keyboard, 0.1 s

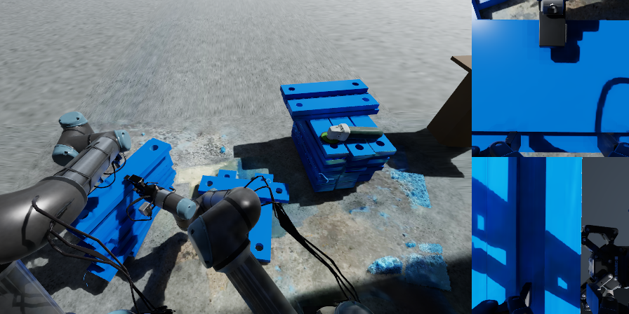R -477 766 577, -89 0 46, 0 -100 0, 65. L -569 763 614, 0 100 0, -45 0 -89, 87. Camera 1117, -2 73 68, 100 2 0

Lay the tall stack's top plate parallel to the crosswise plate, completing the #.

-
